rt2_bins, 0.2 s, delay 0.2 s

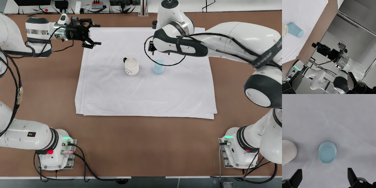R 480 -89 189, 0 0 -100, -1 -100 0, 89. L 516 239 316, -4 -99 -10, 50 -11 86, 89. Camera -98 23 1035, 36 1 -93, -1 -100 -1

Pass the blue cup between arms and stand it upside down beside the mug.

1 128 128 128 128 128 128 0 128 128 128 128 128 128 0
